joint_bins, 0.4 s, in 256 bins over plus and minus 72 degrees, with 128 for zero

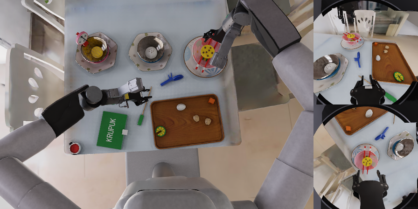R joints 104 29 -125 -55 12 -43 63, 557 -222 183, 7 8 -99, 43 90 10, 67. L joints -70 53 107 -96 -53 4 -26, 397 53 64, 15 -74 -65, -98 -18 -1, 24. Camera 201 25 1012, 15 -1 -99, -6 -100 0

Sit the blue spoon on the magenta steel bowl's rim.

130 127 124 128 130 128 126 247 139 116 118 138 105 135 143 88
